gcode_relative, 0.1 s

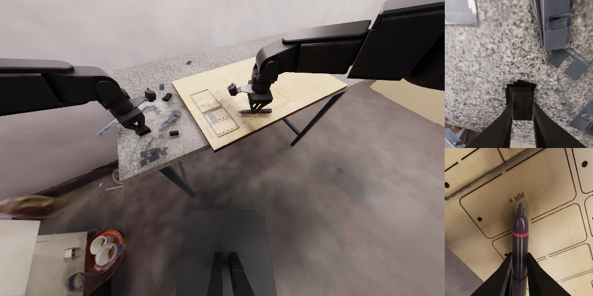R 598 -103 43, 2 1 -100, 100 3 2, 16. L 520 323 29, 0 0 -100, -70 -71 0, 23. Base. Camera 222 25 385, 51 -1 -86, -1 -100 0

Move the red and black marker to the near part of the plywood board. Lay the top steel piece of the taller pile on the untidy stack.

T1 G91 G1 X-0.9 Y0.6 Z-1.7 A-0.1 B0.1 C0.1 S11.2
T2 G91 G1 X0.7 Y0.8 Z-0.3 A0.0 B0.0 C0.1 S18.4
